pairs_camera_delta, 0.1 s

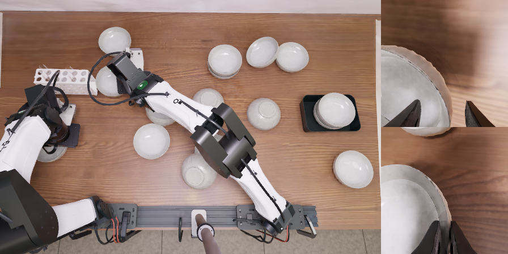R -205 -165 793, -39 -33 86, 92 -12 37, 9. L -396 40 742, -31 25 92, 95 9 29, 39. Camera 785, 1 -28 -96

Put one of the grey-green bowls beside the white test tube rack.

R: position x=+2 y=+7 z=+13 rotation rx=-0.9 ry=+1.0 rz=-0.3 grip=-9 | L: position x=+0 y=+9 z=+5 rotation rx=-1.3 ry=+0.4 rz=-0.9 grip=-1
